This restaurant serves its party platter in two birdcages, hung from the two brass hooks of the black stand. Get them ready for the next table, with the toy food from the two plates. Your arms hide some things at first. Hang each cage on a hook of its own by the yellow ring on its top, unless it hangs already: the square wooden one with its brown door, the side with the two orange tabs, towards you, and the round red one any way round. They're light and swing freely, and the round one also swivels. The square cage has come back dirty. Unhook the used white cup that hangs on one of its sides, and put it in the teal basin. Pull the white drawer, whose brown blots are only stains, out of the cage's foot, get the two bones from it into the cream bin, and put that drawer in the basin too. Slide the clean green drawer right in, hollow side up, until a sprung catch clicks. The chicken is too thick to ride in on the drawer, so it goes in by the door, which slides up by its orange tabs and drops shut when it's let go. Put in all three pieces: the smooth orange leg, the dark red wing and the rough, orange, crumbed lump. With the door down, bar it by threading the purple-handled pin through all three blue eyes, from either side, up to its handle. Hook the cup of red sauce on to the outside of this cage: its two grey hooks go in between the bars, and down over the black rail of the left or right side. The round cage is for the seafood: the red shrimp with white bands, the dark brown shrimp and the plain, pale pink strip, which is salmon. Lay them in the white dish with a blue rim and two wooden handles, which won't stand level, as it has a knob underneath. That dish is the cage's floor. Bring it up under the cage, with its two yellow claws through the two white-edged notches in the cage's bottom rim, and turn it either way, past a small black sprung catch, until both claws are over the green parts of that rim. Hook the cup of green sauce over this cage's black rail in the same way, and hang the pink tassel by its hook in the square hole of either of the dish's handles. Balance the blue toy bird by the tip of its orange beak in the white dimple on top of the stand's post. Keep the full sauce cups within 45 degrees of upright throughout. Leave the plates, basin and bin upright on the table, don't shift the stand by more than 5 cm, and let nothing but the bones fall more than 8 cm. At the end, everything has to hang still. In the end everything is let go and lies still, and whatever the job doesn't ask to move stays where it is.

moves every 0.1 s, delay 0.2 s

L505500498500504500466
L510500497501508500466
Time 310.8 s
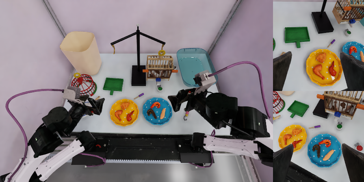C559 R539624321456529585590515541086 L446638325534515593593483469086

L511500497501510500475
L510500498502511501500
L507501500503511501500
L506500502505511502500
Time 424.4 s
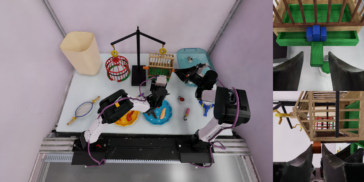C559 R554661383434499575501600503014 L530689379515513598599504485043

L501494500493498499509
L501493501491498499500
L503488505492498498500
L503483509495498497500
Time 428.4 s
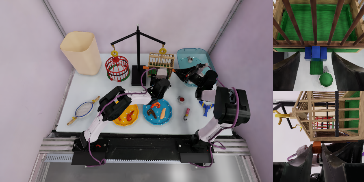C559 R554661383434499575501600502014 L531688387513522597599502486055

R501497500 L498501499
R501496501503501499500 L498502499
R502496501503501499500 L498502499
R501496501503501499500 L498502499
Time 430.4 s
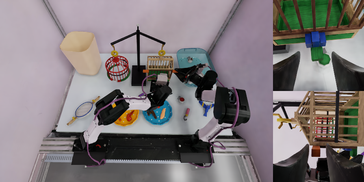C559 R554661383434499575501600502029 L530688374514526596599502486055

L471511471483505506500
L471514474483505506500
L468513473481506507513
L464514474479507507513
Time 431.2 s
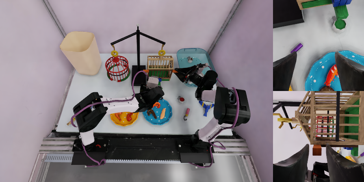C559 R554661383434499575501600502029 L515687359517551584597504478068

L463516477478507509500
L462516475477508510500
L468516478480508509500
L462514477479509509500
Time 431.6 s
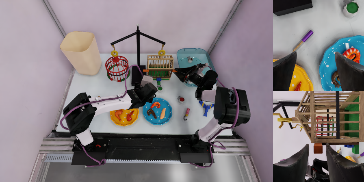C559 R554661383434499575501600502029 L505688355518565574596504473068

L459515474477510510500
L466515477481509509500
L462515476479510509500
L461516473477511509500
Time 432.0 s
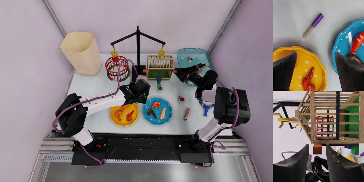C559 R554661383434499575501600502029 L497688352518576563595504468068

L467515476480510508500
L465515478481508507500
L469516478483508506500
L469516479483508505500
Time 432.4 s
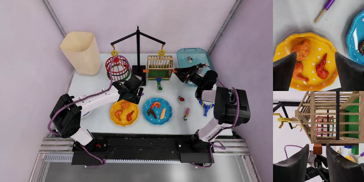C559 R554661383434499575501600502029 L487690348516586549593504464068

L475513483486506505500
L479512485488506504500
L483511486489506503500
L483511487490505503500
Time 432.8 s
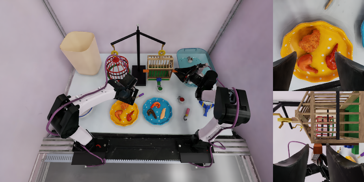C559 R554661383434499575501600502029 L478692345513592537592503461068

L483511488491504503500
L485511487491504502500
L488510488492504502500
L488509489493503502500
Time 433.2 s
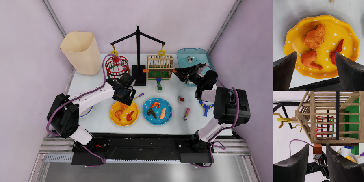C559 R554661383434499575501600502029 L474693344512594532591502459068

L489509490493503502500
L488510490493502502500
L489509490493502501500
L492509490494502501500
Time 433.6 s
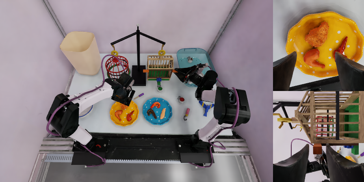C559 R554661383434499575501600502029 L472694344511595530591502459068

L494508489494503501500
L496507490495503501500
L496506490495503501500
L496506490495503501500
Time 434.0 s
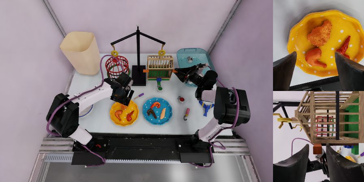C559 R554661383434499575501600502029 L471695344511595528591501459068

L496506491495503501500
L497504494497502501500
L498502497
hold
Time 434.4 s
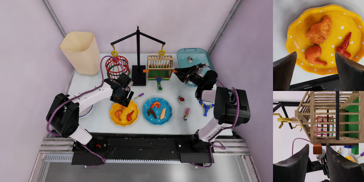C559 R554661383434499575501600502029 L470696342511596525590501457068

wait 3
R500500500500501500500 L501503502
R501500499500502501500 L502506503500501500500
R501500499500504501500 L504513505500503500500
R502499499501505501500 L506520508500505500500
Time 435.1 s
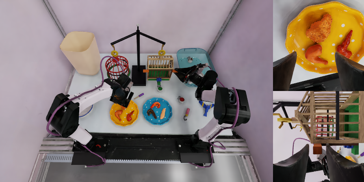C559 R554661383434499576501600502029 L470696341511597524590501456068

R502496501502504501500 L507525510500505500500
R502494502502503501500 L508526510500505500500
R501494502 L508523510501504499500
R500495501 L508517510502503499500
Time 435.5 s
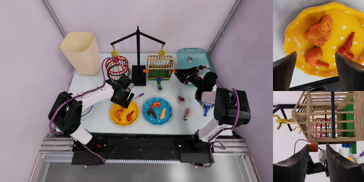C559 R555663382437500578501600500029 L470699341511597523589501454068

R500495501 L508515510502503498500
R499495500 L507514509
R499496500 L506515508
R499498500 L505515507
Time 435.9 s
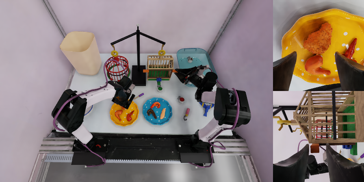C559 R555662383438499579500600501029 L471704343512597522587501450068

R499499500501499500471 L504513507
R499501500500499500471 L504512506
R499501500500499500481 L504510505
R499502500500499500487 L504509504
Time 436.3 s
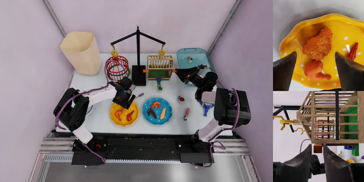C559 R555661383439498579500600502016 L472707344512597522586501450068

R499502500500499500487 L503508504
R499501500500499500487 L503507504
R499502500 L503507503
R499502500 L502506503
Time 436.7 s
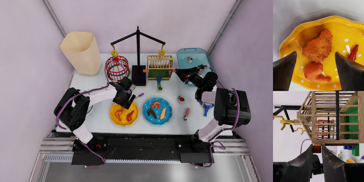C559 R555661383439498579500600503014 L472708344513596523586500450068

R500502500 L502503502
R500502500 L501501502
R500502500 L501499501
hold
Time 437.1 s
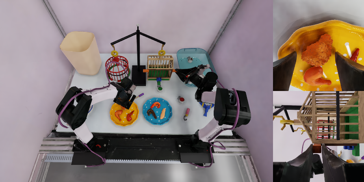C559 R555661383439498579500600503014 L472709345513597523586500450068

hold
hold
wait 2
R500499500 L500500500500500501460
R500498500 L500500500500500501460
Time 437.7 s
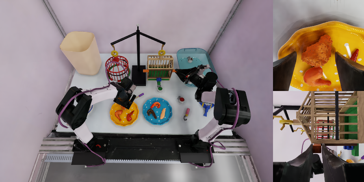C559 R555661383438498579500600503014 L473709345513596523586500450068

R500494500 L500500500500500501460
R500489500 L500499500500500501460
R500481500 L500500500500500501460
R500472500 L500500500500500501460
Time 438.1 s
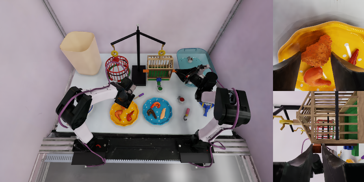C559 R555661383438498579500600502014 L473709345513596523586500450051

R500462500
R500456500
R500456500 L498496499
R500458500 L496493497499499501490
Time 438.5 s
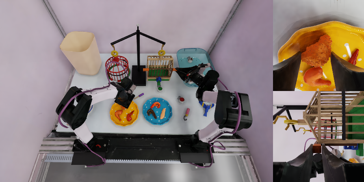C559 R555656382438499578500600502014 L473709345513596523586500450051

R500464500 L500485499501498500490
R500468500 L504477502504497499490
R500476499 L513467509511495497490
R500480499 L520459514517493494490
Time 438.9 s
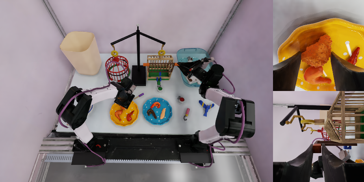C559 R555645383438497578500600503014 L472709344512597521586501450051

R500485499 L529456515523493492490
R500487499 L534455516526492490490
R500487499 L538459518529491489490
R500486499 L540462519530490488490
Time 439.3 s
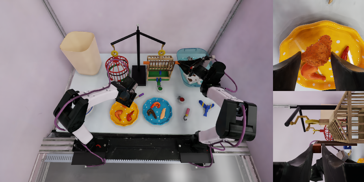C559 R555643383438499578499600501014 L477702345512594532588505452051

R500486500 L539464521531490486490
R500485499503501499490 L537464521532489485490
R500486500503501499490 L535464522532489485490
R500490500 L536461523533489484490
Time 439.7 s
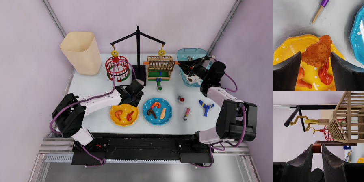C559 R555642383438500578499600500014 L488695348517583553589510456051

R500497500 L537460524533490483490
L536462524533490483490
L534466523531490483490
L534469522531489484490
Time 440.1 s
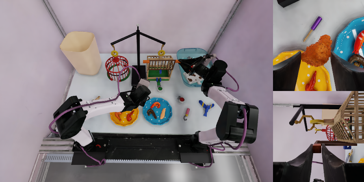C559 R555639382437498578500600502014 L499688351521565573592512462051

L532470522530489485490
L532468521530489485490
L530466521530489485490
L530462521530489484490
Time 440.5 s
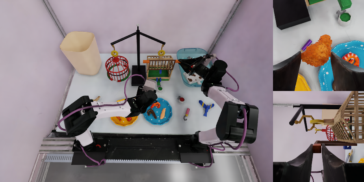C559 R555639382437498578500600502014 L509685355523545586594511469051

L531458522529488484490
L531453522529487483490
L529454521526487483490
L523459517522488485490
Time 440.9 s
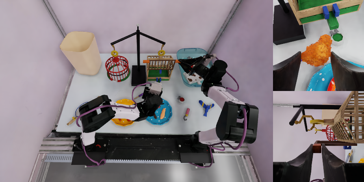C559 R555639382438498578500600502014 L520683361518520596597512479051

L516466513518490487490
L512470510514492489490
L509474507511494490490
L508478504509495492490
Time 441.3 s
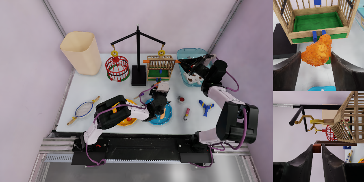C559 R555639382438498578500600502014 L528677367510500599599508490051

L508481503508496493490
L507485502506497494490
L507487501505498494490
L507488501505499494490
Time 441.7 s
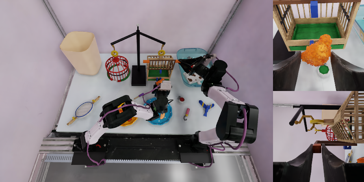C559 R555639382438498578500600502014 L531675369504493600600504496051

L507488501505499494490
L505490500504500495490
L502490499503500496490
L501489498502500496490
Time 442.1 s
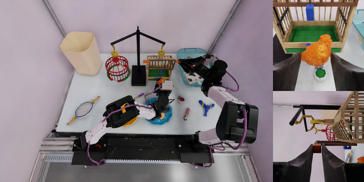C559 R555639382438498578500600503014 L533674371502490599600502498051

L501489498502500496490
L501489498502501496490
L502490498502501496490
L501491498502501497490
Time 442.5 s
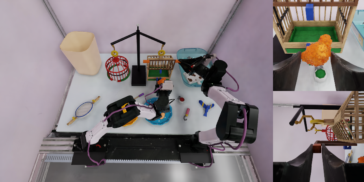C559 R555639382438498578500600503014 L533674371502489599600502498051

L501493498
L501494499
L501496500
L500497500
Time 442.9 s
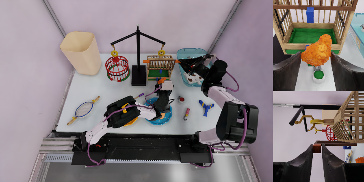C559 R555639382438498578500600503014 L533673370502488599600499498051

L501497500
L500497500
L500497500
L501498500
L500498500
L500498500
L500498500
L500498500
L500498500
L498498507500499500490
L496497513
L496497522500498501490
L497497530
L497498535
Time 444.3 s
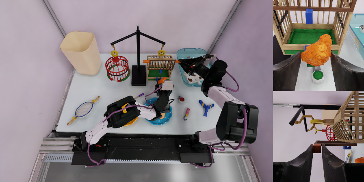C559 R555639382438498578500600503014 L534672370503487599600499497051

L497503536
L500510531498499503490
L501513530498500502490
R498501499 L500514532
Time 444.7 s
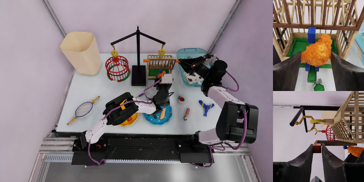C559 R555639383439498579500600503014 L533668379501486599600499499051

R498501498 L497514533
R498501498 L496516530
R498501498 L497516526
L498517520
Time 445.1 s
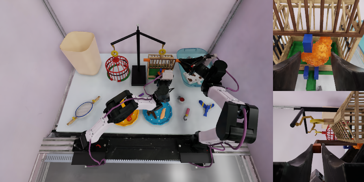C559 R556639383439498579500600503014 L534668385502487599600501498051

L500520516
L501525514
L501529515497499503490
L500529514497499503490
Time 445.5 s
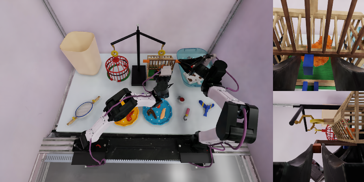C559 R555639382438498578500600503014 L533665390501485599600498499051

L499528514497499503490
L498527514497499503490
L499525512497499502490
L498525510497499502490
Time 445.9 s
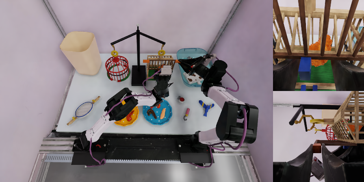C559 R555639382438498578500600503014 L533667392501485599600499498051

L498524508497499502490
L498524508497499502490
L497524508497499502490
L497524508497499502490
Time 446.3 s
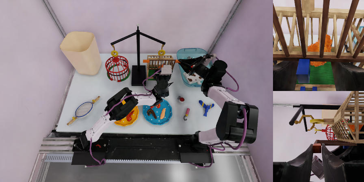C559 R555639382438498578500600503014 L534667393502485599600499498051

L497522507498499502490
L499516504
L501507500
L502498498
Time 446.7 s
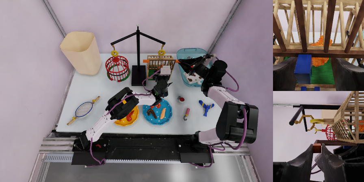C559 R555639382438498578500600503014 L533671395501487599600500499051

L502493498
L501494498
L501495498
L501495498
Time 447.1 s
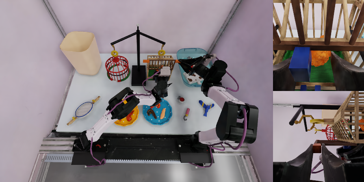C559 R555639382438498578500600503014 L533674395501488599600502499051

L501495498
L500495499
L499496500
L499496500
L499496500
L500497500
L500497500
L500497500
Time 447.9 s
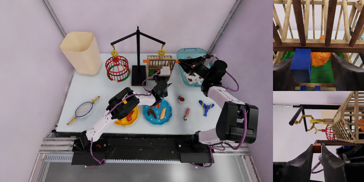C559 R555639382438498578500600502014 L533674395501487599600501499051

L500498500500499500514
L500498500500500499513
L500498500500500499512
hold
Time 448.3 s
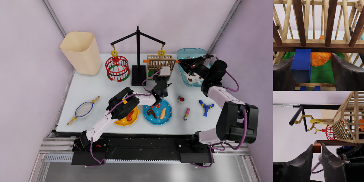C559 R555639382438498578500600502014 L533674395501487599600501499056

hold
hold
hold
hold
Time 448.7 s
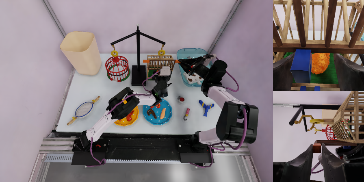C559 R555639382438498578500600502014 L533674395501487599600501499063

hold
L500496496
L501495491
L500493483
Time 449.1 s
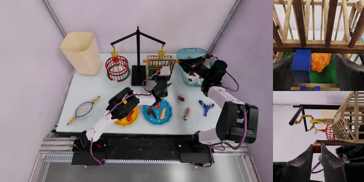C559 R555639382438498578500600502014 L533674395501487599600500499063

L499491476500499499500
L498491464
L497491457
L495495466
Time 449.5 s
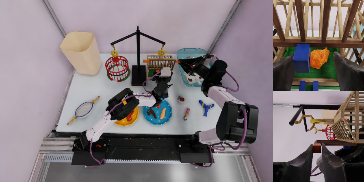C559 R555639382438498578500600502014 L534672391502487599600500498063

L491497466499501502500
L486498465498503504500
L478502465496507508500
L476498466496511508500
